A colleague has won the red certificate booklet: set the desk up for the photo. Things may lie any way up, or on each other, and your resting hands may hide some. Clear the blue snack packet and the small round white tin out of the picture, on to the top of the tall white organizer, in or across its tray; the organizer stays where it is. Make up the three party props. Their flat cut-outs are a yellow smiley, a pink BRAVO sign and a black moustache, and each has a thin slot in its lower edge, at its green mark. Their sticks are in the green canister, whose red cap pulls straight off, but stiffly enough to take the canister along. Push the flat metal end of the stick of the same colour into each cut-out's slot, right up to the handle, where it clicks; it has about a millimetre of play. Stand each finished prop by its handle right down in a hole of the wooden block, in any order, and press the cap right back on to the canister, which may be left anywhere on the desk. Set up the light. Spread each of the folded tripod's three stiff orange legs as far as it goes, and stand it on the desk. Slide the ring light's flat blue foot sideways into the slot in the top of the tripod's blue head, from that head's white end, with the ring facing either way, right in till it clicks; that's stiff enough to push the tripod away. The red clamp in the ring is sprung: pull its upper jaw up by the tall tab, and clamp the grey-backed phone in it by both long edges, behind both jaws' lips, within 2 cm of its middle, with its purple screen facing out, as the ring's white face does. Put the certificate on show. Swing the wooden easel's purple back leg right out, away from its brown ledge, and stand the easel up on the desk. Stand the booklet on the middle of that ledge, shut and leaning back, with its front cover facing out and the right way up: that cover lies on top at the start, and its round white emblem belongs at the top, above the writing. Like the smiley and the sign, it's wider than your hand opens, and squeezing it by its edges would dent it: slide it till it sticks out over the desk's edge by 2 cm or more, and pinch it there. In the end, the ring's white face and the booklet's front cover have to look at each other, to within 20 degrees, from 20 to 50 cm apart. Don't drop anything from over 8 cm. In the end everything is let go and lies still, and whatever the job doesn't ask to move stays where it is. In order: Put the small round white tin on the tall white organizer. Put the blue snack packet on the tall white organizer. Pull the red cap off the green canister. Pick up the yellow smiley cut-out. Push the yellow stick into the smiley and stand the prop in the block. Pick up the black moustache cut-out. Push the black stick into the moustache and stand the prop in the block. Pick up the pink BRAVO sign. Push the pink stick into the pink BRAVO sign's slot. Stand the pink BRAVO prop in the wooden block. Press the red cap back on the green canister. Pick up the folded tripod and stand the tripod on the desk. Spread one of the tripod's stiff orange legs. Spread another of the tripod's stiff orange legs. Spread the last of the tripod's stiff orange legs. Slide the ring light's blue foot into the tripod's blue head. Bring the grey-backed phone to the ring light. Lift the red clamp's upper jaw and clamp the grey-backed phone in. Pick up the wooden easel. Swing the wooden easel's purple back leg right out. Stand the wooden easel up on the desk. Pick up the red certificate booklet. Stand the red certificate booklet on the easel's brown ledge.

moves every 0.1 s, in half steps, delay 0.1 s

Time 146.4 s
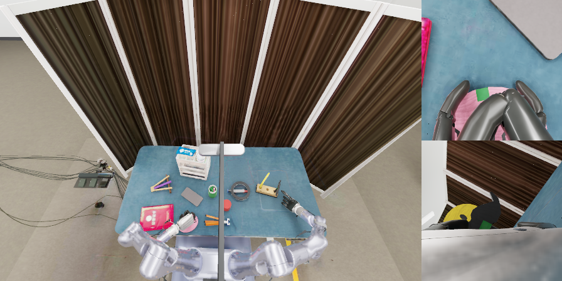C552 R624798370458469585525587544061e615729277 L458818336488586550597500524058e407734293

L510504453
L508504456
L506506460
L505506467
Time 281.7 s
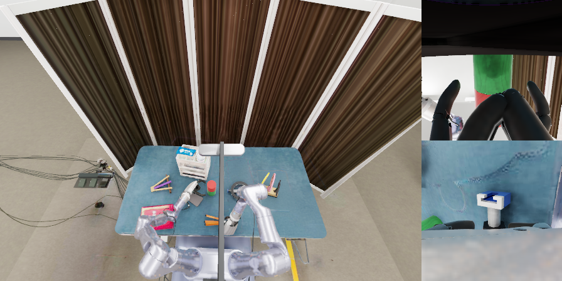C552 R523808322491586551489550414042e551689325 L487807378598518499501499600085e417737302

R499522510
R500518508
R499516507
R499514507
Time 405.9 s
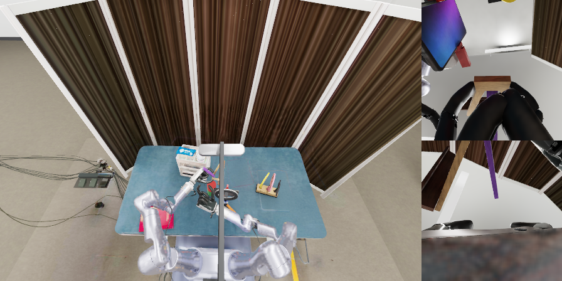C552 R492733352500441581406527519047e596744290 L503754376595475482514483598041e427707324

R533486505503504508500 L535472494501508487490
R538486502503506508495 L532472494498508487490
R557478503502506513495 L539458492493510481490
R561476504502506513500 L546452490496512480490
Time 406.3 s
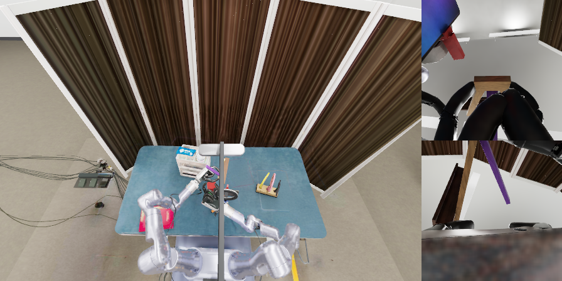C552 R502729353508440579404518523043e599743288 L511747375590463476519483597041e430708325

R538486502503504505500 L529472494498508487490
R530490500503504505500 L521480495498506490490
R531488501502504507500 L519478493497504489490
R533490503502504507500 L521476495498506490490
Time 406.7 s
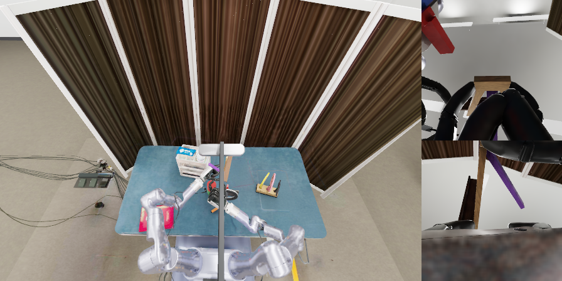C552 R510726353514439578404512526042e602741286 L517741374584453472523483596041e433708326

R527492503 L517480496497506492490
R520494502500502503500 L514484496497504495490
R517496502500502503500 L511488497
R516494501 L508490497498502496490
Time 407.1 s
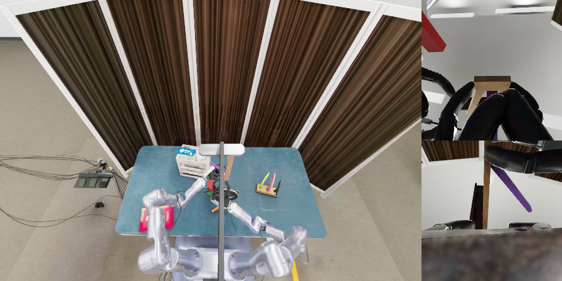C552 R515724353517439577404508528042e604740285 L521737372580448470525484596041e435707326

R516496501503502503500 L506488500500502494490e496506499
R514496499e501504490 L507488498500502494490
R513496501500502503500 L506492500497502495490
R509496502 L503494500
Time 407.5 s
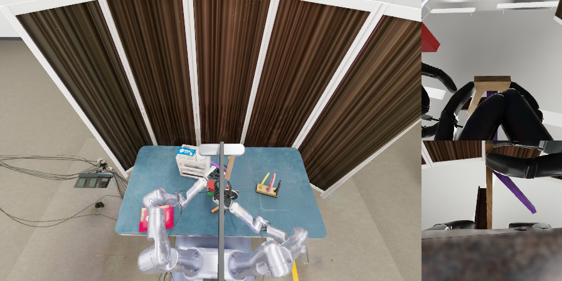C552 R517723353519439577404506529042e604740284 L522735372578445470526484595041e435708326

hold
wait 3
R505488515501500499500
R509476532
R509472532503500497500
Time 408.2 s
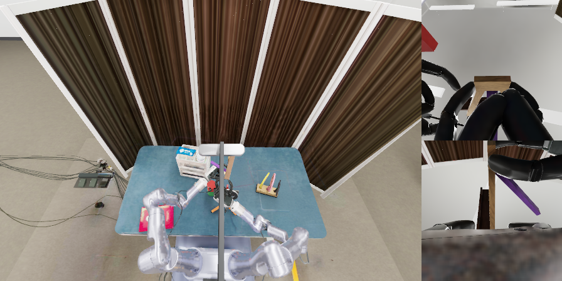C552 R519721356520439577405506529042e605739284 L523734372577444470526485595041e435708326

R507478528
R504482522
R504486520
R502494510500500497462
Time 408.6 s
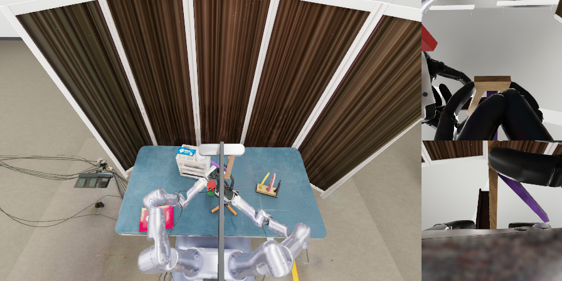C552 R520717361519438576405506529042e606736288 L523734372577444470526485595041e435708326

R500498503500500497462
R500500500500500500494
hold
hold
